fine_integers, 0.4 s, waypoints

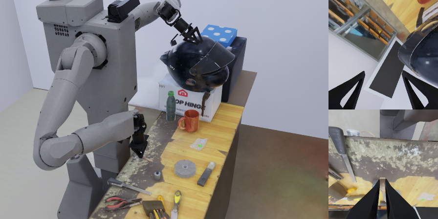R 268 -190 94, 7 0 -100, -3 100 0, 13. L 415 223 535, 78 1 -62, -40 78 -49, 89. Camera 855 -1446 1308, -29 77 -56, 94 35 0
26790,-19014,9390,-488,30690,55,1327,41519,22264,53543,-7638,21349,-3513,8915

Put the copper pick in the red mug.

30467,-8364,12662,5307,33082,596,0,41541,22279,53565,-7638,21343,-3512,8905
